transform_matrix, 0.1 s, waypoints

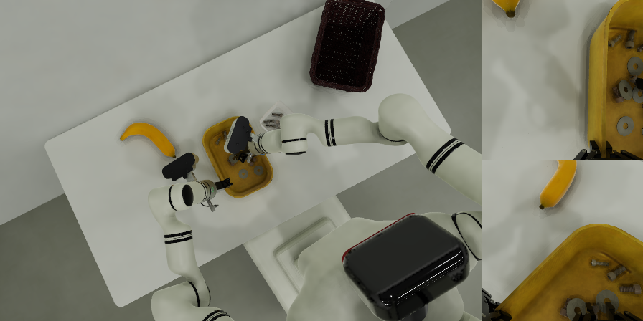R 396 61 34, 26 33 -91, 62 -78 -10, 19. L 318 158 49, -7 -29 -95, -8 -95 29, 9. Camera 273 122 1007, 9 -5 -99, -53 -85 0
right matrix: 0.738 0.623 0.259 0.396 0.539 -0.775 0.330 0.061 0.407 -0.104 -0.907 0.034; gripper: 0.019
left matrix: 0.994 -0.080 -0.075 0.318 -0.098 -0.953 -0.287 0.158 -0.049 0.293 -0.955 0.049; gripper: 0.009

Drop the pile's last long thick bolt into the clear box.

right matrix: 0.741 0.621 0.256 0.397 0.537 -0.776 0.331 0.065 0.404 -0.108 -0.908 0.026; gripper: 0.018
left matrix: 0.995 -0.074 -0.071 0.317 -0.092 -0.951 -0.295 0.159 -0.045 0.300 -0.953 0.049; gripper: 0.004
